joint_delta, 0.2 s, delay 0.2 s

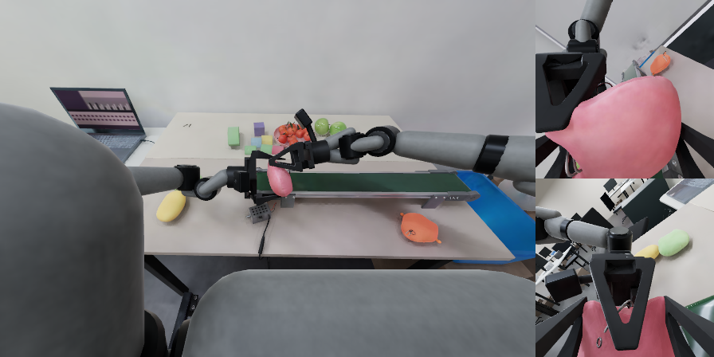R joints -56 53 -67 -107 84 18 -46, 432 41 199, -9 98 -18, 79 -4 -62, 71. L joints -51 51 -77 -88 -6 -63 3, 405 24 167, 0 -100 -1, -64 1 -77, 89. Torso joints 520. Base. Camera 64 59 515, 70 0 -72, 0 -100 0

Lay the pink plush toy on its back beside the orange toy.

R495513500499488504481495 L499506502511499481494501
